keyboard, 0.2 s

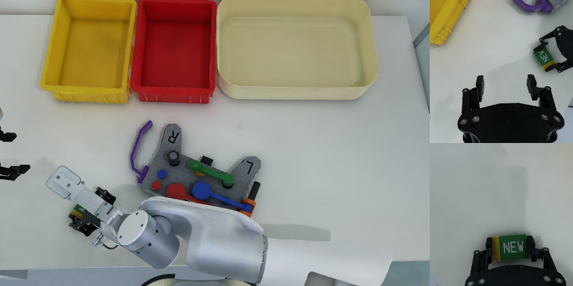R -230 836 190, -61 70 37, 52 1 85, 50. L -330 704 254, 50 82 29, 50 0 -87, 61. Camera 857, 3 93 37, 100 -3 0

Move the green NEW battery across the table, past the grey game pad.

R> z15
